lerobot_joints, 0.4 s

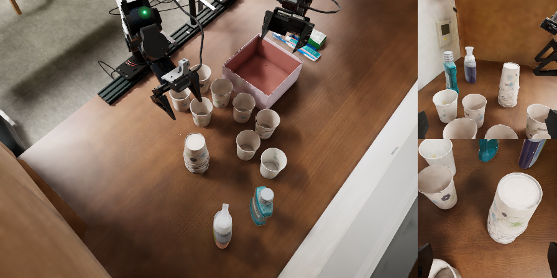R joints -23 65 40 -14 -10 -12, 325 -361 184, 75 -14 -65, -15 -99 4, 85. L joints -23 111 63 47 54 1, 405 -71 250, 23 -97 -1, -97 -23 2, 92. Camera 665 -661 871, -30 35 -89, 76 65 0
{"right_j1.pos": -23.4, "right_j2.pos": 64.6, "right_j3.pos": 39.6, "right_j4.pos": -14.5, "right_j5.pos": -10.0, "right_j6.pos": -11.7, "right_grip.pos": 89, "left_j1.pos": -23.1, "left_j2.pos": 111.1, "left_j3.pos": 62.5, "left_j4.pos": 46.6, "left_j5.pos": 53.5, "left_j6.pos": 0.8, "left_grip.pos": 96}

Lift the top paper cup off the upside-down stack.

{"right_j1.pos": -26.9, "right_j2.pos": 68.5, "right_j3.pos": 41.2, "right_j4.pos": -9.2, "right_j5.pos": -11.6, "right_j6.pos": -9.5, "right_grip.pos": 90, "left_j1.pos": -23.1, "left_j2.pos": 111.1, "left_j3.pos": 62.5, "left_j4.pos": 46.6, "left_j5.pos": 53.5, "left_j6.pos": 0.8, "left_grip.pos": 97}
